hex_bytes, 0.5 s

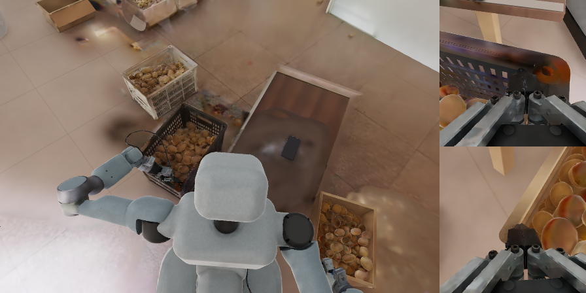R 490 1333 118, -15 81 56, 97 -1 26, 0. L -194 1247 494, 75 62 -20, -26 0 -96, 0. Camera 1520, 1 86 50, 100 -1 0

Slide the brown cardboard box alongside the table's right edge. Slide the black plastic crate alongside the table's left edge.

75D94077C7497AC811FFF6E57956CD85B7817D8FFF
